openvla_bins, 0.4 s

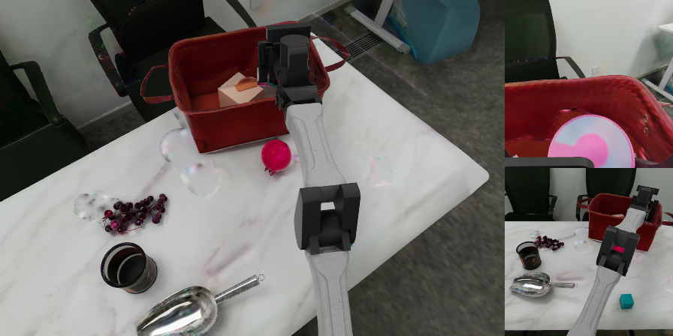R 68 -265 863, -12 -68 72, 99 -11 5, 68. Camera 771, 0 -47 -88

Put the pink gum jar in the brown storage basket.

128 129 129 126 128 128 94
